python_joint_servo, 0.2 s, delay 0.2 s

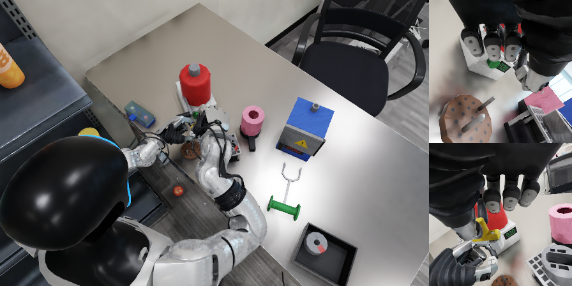R joints -52 -31 25 -30 -44 54 54, 332 -40 176, 2 72 -70, -100 4 2, 11, tips 15 -91 134, 14 -116 132, 15 -88 86, 26 -92 78, 38 -100 70. L joints -50 41 -50 -11 -20 36 32, 351 -20 81, 17 -90 -41, 98 19 -1, 14, tips 7 89 128, 7 119 127, 11 95 81, 26 99 78, 41 102 69. Camera 1 -184 781, 43 13 -89, 28 -96 0
right.servo_j([-0.906, -0.534, 0.432, -0.522, -0.767, 0.942, 0.943])
right.gripper.move(0.011)
right.move_thumb(0.015, -0.091, 0.134)
right.move_index(0.014, -0.116, 0.132)
right.move_middle(0.015, -0.088, 0.086)
right.move_ring(0.026, -0.092, 0.078)
right.move_little(0.038, -0.100, 0.070)
left.servo_j([-0.867, 0.709, -0.866, -0.199, -0.356, 0.630, 0.562])
left.gripper.move(0.014)
left.move_thumb(0.007, 0.089, 0.128)
left.move_index(0.007, 0.119, 0.127)
left.move_middle(0.011, 0.095, 0.081)
left.move_ring(0.026, 0.099, 0.078)
left.move_little(0.041, 0.102, 0.069)

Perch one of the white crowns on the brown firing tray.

right.servo_j([-0.906, -0.534, 0.432, -0.522, -0.766, 0.942, 0.943])
right.gripper.move(0.000)
left.servo_j([-0.843, 0.656, -0.901, -0.098, -0.319, 0.570, 0.609])
left.gripper.move(0.000)
